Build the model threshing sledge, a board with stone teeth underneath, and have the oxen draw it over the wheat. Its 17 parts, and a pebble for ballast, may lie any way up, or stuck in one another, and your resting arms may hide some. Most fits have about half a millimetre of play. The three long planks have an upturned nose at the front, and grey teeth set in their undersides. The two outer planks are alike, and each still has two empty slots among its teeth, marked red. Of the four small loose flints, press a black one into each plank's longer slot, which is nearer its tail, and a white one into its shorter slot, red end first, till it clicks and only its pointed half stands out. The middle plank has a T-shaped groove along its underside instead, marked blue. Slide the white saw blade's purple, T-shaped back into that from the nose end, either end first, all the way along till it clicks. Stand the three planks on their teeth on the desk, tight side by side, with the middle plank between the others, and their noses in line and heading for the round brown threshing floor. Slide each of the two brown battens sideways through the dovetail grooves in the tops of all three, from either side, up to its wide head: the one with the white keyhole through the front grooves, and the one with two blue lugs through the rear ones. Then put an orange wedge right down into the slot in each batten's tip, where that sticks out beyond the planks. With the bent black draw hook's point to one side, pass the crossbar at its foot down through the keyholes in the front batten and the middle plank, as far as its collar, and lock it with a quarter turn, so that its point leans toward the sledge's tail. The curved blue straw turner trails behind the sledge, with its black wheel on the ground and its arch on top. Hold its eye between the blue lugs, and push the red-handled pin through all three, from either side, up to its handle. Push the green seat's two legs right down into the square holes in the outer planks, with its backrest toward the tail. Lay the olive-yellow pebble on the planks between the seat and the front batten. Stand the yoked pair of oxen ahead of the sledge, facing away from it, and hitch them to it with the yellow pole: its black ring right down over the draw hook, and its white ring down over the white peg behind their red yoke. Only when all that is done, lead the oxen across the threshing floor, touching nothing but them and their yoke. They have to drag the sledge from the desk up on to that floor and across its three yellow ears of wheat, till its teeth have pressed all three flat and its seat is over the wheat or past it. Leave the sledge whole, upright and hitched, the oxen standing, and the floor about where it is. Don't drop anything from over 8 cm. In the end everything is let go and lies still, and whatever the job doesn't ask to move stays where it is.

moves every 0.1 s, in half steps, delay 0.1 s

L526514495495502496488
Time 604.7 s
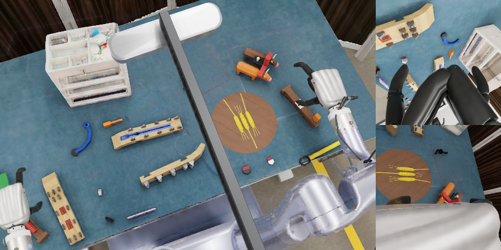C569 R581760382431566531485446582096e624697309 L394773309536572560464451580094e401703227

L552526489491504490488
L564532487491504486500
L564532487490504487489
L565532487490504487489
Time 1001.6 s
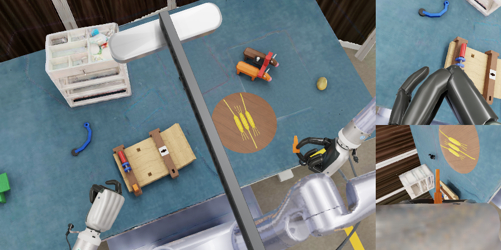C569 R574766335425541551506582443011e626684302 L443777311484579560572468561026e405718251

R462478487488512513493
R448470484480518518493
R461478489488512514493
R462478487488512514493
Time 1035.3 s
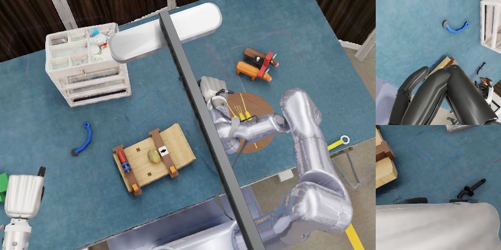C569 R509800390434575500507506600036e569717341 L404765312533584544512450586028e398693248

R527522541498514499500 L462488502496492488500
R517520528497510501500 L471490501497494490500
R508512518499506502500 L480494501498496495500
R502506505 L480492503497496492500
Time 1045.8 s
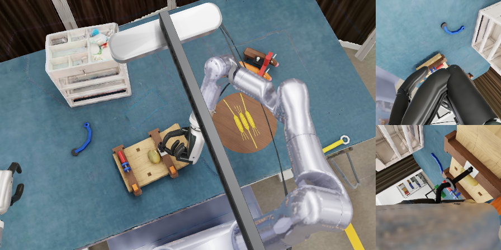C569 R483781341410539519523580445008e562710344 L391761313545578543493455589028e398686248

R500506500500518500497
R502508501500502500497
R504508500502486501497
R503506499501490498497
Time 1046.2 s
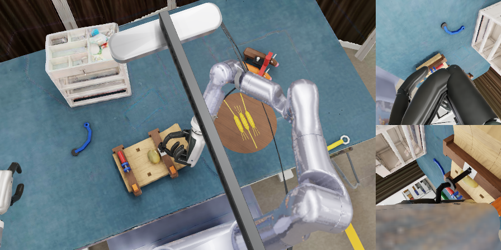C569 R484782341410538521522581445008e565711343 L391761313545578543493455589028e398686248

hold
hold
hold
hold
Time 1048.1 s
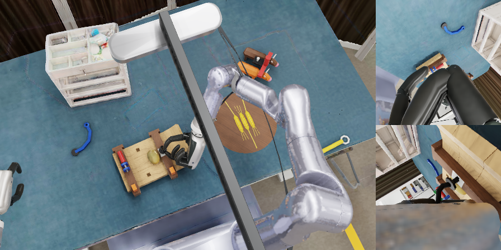C569 R484789341410538520522580445008e562715342 L391761313545578543493455589028e398686248

hold
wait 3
R501506503
R501512503
R501510503
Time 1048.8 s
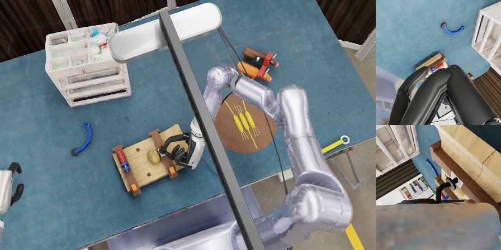C569 R484790341410539520522580445008e561715342 L391761313545578543493455589028e398686248

R501508503
R499508502
R500508500
R502508501
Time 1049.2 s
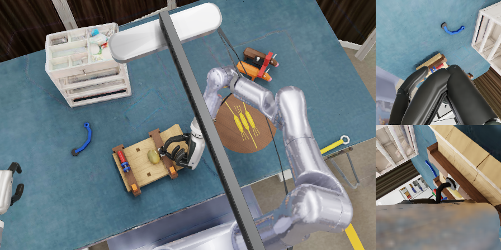C569 R484791341410539520522580445008e560716341 L391761313545578543493455589028e398686248

R500504500
hold
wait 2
R499502502500500500514
hold
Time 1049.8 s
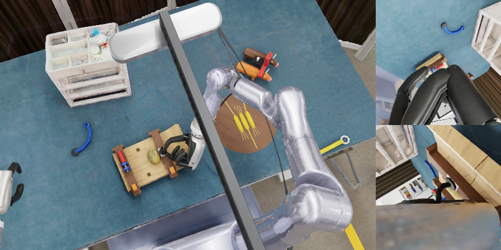C569 R484791341410539520522580445008e560717341 L391761313545578543493455589028e398686248

R502500501500500500511
hold
R503496499500500500512
R502496501500500500511
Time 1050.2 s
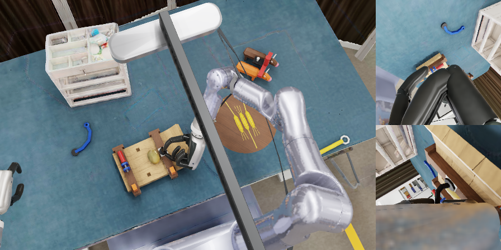C569 R484792341410539520523580445017e560717341 L391761313545578543493455589028e398686248

R501496503500500500507
hold
R519488495
R539478490500502500500
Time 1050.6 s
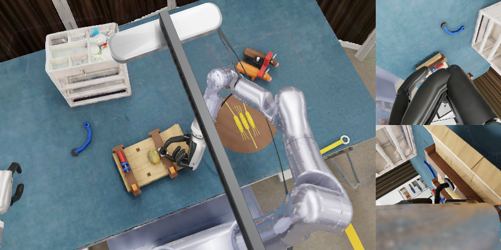C569 R485791340410539520523580444020e564716341 L391761313545578543493455589028e398686248

R543476478502516494500
R536476469504530491500
R526476467503532493500
R518482477502532490500
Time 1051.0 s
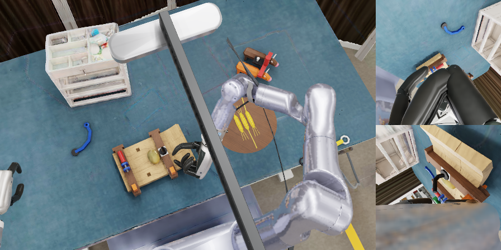C569 R493787334419546536518579441021e579712342 L391761313545578543493455589028e398686248

R509484484500532489500
R503486486498530488500
R497490490498530488500
R492492493497530490500
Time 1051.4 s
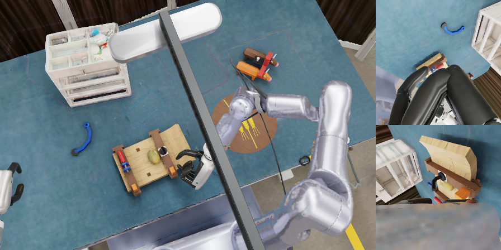C569 R494785331438555555508575434021e583707342 L391761313545578543493455589028e398686248

R486494497496528490500
R485496500494528489500
R480496503496530490500
R479498504494530489500
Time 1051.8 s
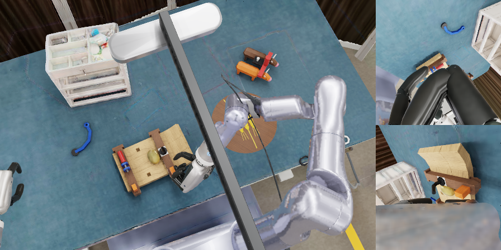C569 R491785331458564565499571430021e578704344 L391761313545578543493455589028e398686248

R476498506494528489500
R476500506494530489500
R474500507493528491500e459502505
R474500507491528490500e458504503
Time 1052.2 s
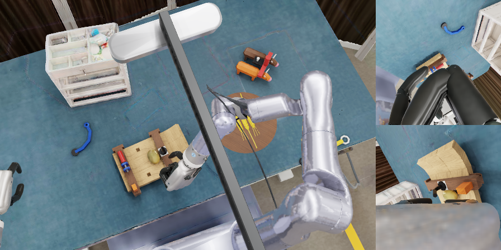C569 R488785332478570568489568427021e570702345 L391761313545578543493455589028e398686248

R477500508492530488500
R480500507492530488500
R482500508489528489500
R486500509489528489500
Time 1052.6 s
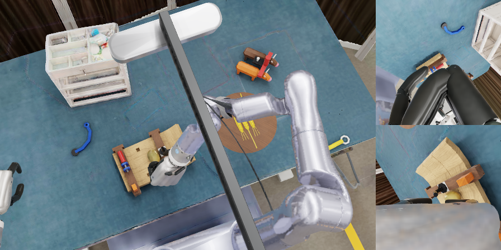C569 R484786335500576565478564426021e562702345 L391761313545578543493455589028e398686248

R488500508487530488500
R488500508487530490500
R492500510487530490500
R494500510487528490500
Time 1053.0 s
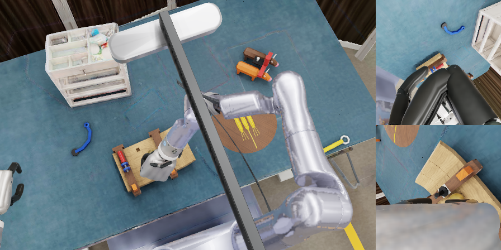C569 R482787337521580556465559427021e556701345 L391761313545578543493455589028e398686248

R496498505490516494500
R497498503489518496500
R497500507486526492500
R495498507491516494500
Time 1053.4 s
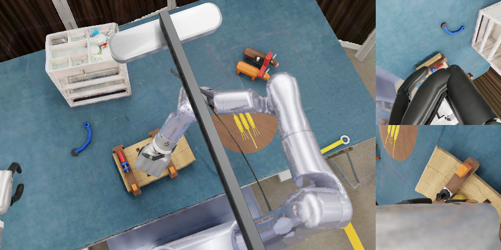C569 R482787340535583543455555430021e553701344 L391761313545578543493455589028e398686248

R497498497
R499498493
R499498497
R499498497
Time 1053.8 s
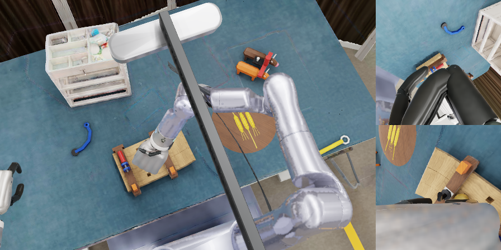C569 R482787340536583542455555430021e552701344 L391761313545578543493455589028e398686248

R499498497
R499498497
R499498497
R499498497
R499498497
R499498497
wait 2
R503508503
R506514507
R507518509
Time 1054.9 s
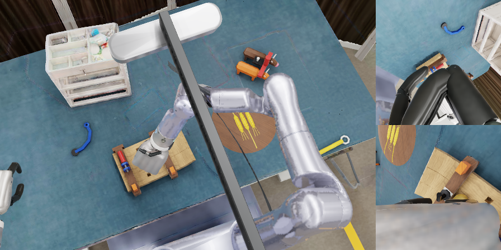C569 R482789340535583542455555429021e552702344 L391761313545578543493455589028e398686248

R506514507
R506512507
R506512507
R506510507
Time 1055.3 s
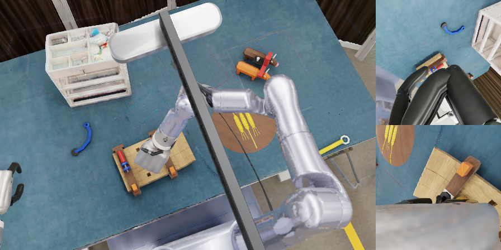C569 R483791341535584542455555429021e553704344 L391761313545578543493455589028e398686248

R503506503
hold
R501504503500500500489
R503506503500500500489
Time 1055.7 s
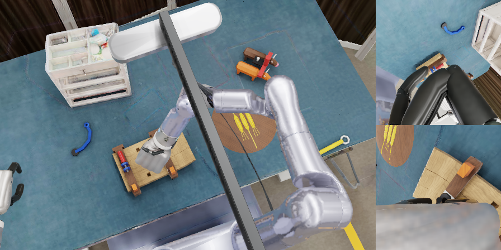C569 R483791342535584542455555429021e553704344 L391761313545578543493455589028e398686248

R503506503500502500490
R503504503500502500494
R501502503500500500495
hold
